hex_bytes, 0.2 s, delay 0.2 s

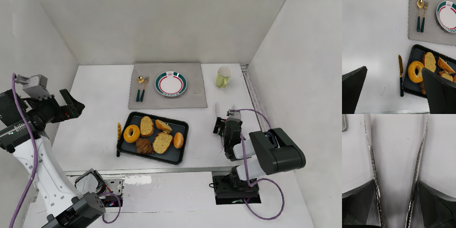R 302 836 415, 17 43 89, 98 0 -18, 70. L -372 545 344, 8 49 87, 96 -26 6, 86. Camera 856, 1 87 50, 100 -1 0

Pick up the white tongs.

7D971B79072B90883B3D9800800800800800800011
